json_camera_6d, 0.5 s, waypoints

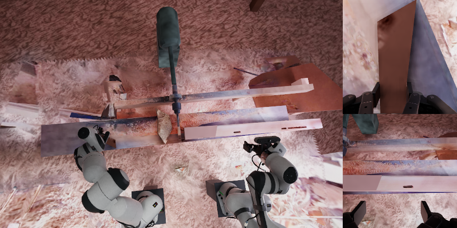R 469 160 1208, -9 -29 95, 100 -7 7, 90. L -524 176 1541, -5 19 98, -34 92 -20, 46. Camera 1585, 6 -19 -98
{"right": {"position": [0.469, 0.160, 1.208], "rotation": [-0.045, -0.955, -0.294, 0.995, -0.069, 0.072], "gripper": 0.090}, "left": {"position": [-0.524, 0.176, 1.541], "rotation": [0.939, 0.345, -0.019, -0.341, 0.919, -0.199], "gripper": 0.046}}

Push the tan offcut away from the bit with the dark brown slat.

{"right": {"position": [0.469, 0.160, 1.208], "rotation": [-0.045, -0.955, -0.294, 0.995, -0.069, 0.072], "gripper": 0.090}, "left": {"position": [-0.482, 0.156, 1.479], "rotation": [0.959, 0.262, -0.111, -0.280, 0.936, -0.213], "gripper": 0.007}}
